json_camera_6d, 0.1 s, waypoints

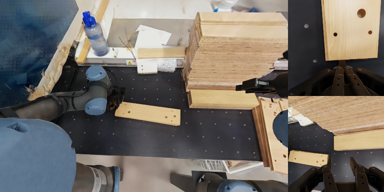R 375 -26 490, -25 4 97, 96 18 24, 42. L -177 58 795, 7 50 87, -19 86 -48, 0. Camera 742, -1 -49 -87
{"right": {"position": [0.375, -0.026, 0.490], "rotation": [0.160, -0.983, 0.084, 0.955, 0.176, 0.238], "gripper": 0.042}, "left": {"position": [-0.177, 0.058, 0.795], "rotation": [0.980, 0.132, -0.150, -0.189, 0.858, -0.477], "gripper": 0.000}}

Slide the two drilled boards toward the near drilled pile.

{"right": {"position": [0.375, -0.009, 0.510], "rotation": [0.182, -0.977, 0.113, 0.929, 0.209, 0.307], "gripper": 0.042}, "left": {"position": [-0.147, 0.062, 0.793], "rotation": [0.974, 0.155, -0.163, -0.215, 0.855, -0.471], "gripper": 0.000}}
